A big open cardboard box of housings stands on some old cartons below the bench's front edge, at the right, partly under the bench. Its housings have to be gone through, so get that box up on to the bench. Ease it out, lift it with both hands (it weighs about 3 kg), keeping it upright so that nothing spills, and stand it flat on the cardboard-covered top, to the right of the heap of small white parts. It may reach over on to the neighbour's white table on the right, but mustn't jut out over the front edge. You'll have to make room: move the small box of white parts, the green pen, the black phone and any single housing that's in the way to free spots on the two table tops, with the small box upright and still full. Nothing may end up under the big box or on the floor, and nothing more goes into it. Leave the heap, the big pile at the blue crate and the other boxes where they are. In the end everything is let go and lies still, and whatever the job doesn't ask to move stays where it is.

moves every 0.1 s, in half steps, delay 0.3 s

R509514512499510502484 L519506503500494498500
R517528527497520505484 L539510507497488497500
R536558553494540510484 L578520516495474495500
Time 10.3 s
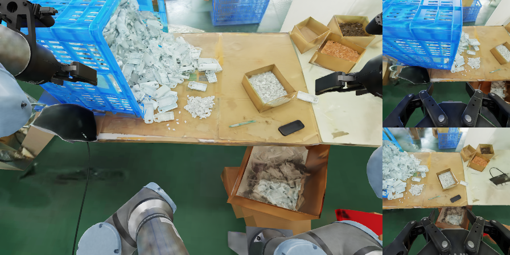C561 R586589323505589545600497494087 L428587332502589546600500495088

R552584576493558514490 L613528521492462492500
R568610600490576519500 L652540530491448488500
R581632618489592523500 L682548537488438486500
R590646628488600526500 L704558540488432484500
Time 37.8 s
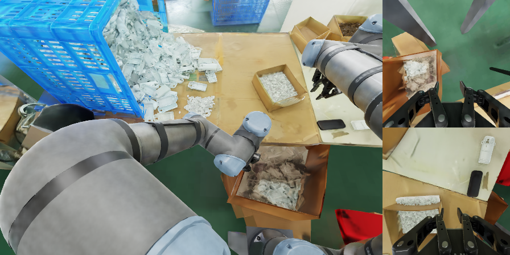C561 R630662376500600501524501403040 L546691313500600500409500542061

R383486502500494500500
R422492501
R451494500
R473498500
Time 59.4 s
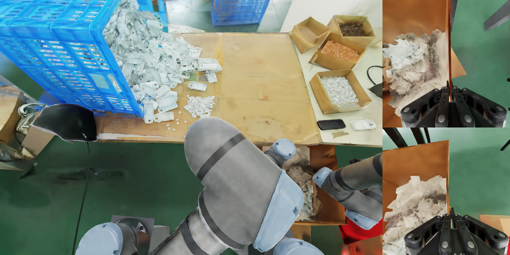C561 R675732306509591541598500478005 L582735310500600499402500522005

R518452438499482502495 L524448381498484500496
R508460442499488502495 L514452400498488500496
R503466446499492502495 L508458418498492500496
R501476463 L505470445
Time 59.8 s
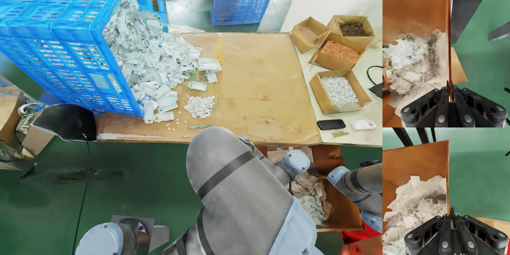C561 R680726301505591541599500489005 L588729295500600499401500511005

R501482477 L504478466
R500488490 L504486483
R501490496 L504490493
R500494500 L503494497
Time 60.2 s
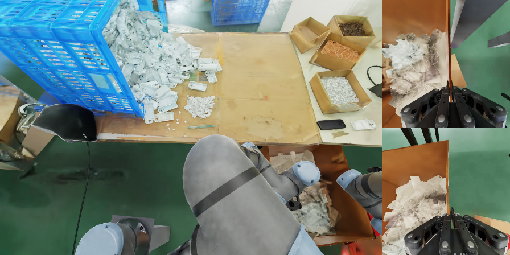C561 R681723295502592540600501492005 L588725285499600498400499507005

R500496502 L504494499
R501496504 L504496501
R501498504 L504496501
R501498504 L502496501
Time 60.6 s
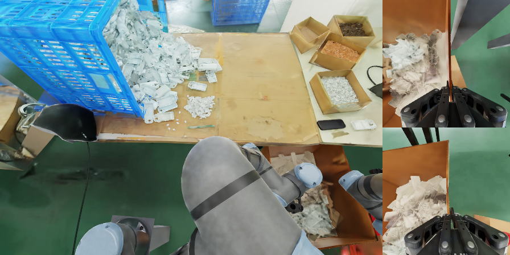C561 R681722293502592540600501493005 L589724283499600498400499507005

R500494494 L503488489500500500496
R500490482500498502495 L504480476499500502496
R502484460497498505495 L505464455497500505496
R504478443496498507495 L507448438496500507496
R507474430494500510495 L513434427492500510496
R512472423493500512495 L516422422491500513496
R517470418491502515495 L521414420491500515496
R520468417492502516495 L525406419491502515496
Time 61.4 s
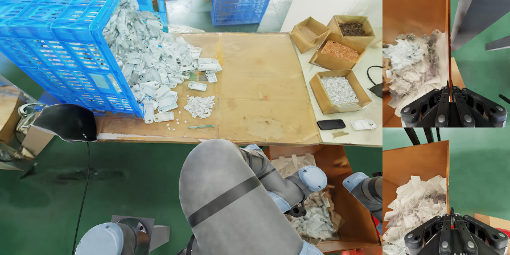C561 R681720289500592539600503494005 L589721279497600496400497507005

R524462414494502516495 L529400419494502516496
R525456411496502516495 L533394416496502516496
R525440411501502514495 L532388412501502514496
R525428411505500513495 L533384407505500511496
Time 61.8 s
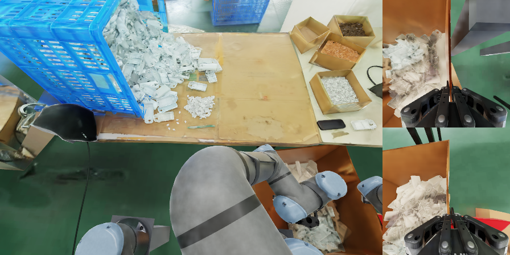C561 R683717279495593536599508493005 L590712269490599493401491508005

R523410420508500508495 L530378412508498508496
R523396428510498506495 L529376417509498504496
R524374438510498500495 L525374428510498498496
R524356447511498493495 L525374436511498493496
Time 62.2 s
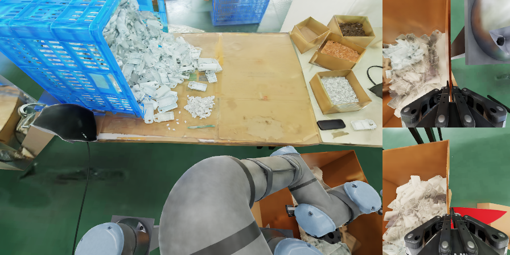C561 R685711268489593535599515492005 L594699259484598492402485508005

R535334450509504485495 L532378455510504483496
R546316452509508477495 L538382472509508477496
R567306454506516474495 L558382502506516474496
R584300456503524472495 L577384528503522470496
